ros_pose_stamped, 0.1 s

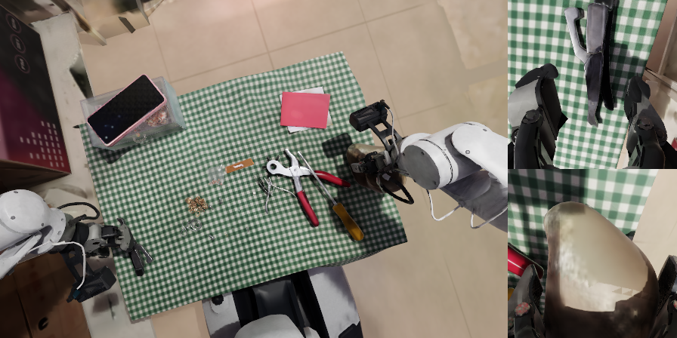R 336 -357 45, 7 1 -100, 13 -99 0, 101. L 316 292 59, -45 -15 -88, -17 98 -8, 55. Camera 374 -71 683, 3 0 -100, -29 -96 -1
right_pose: {position: {x: 0.3355, y: -0.3570, z: 0.0449}, orientation: {x: -0.997, y: -0.065, z: -0.036, w: 0.003}}
right_gripper: {position: 0.1013}
left_pose: {position: {x: 0.3160, y: 0.2920, z: 0.0586}, orientation: {x: 0.074, y: -0.967, z: 0.058, w: 0.238}}
left_gripper: {position: 0.0548}

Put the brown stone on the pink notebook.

right_pose: {position: {x: 0.3501, y: -0.3520, z: 0.0718}, orientation: {x: -0.997, y: -0.064, z: -0.043, w: 0.005}}
right_gripper: {position: 0.0753}
left_pose: {position: {x: 0.3159, y: 0.2918, z: 0.0586}, orientation: {x: 0.075, y: -0.967, z: 0.058, w: 0.238}}
left_gripper: {position: 0.0547}
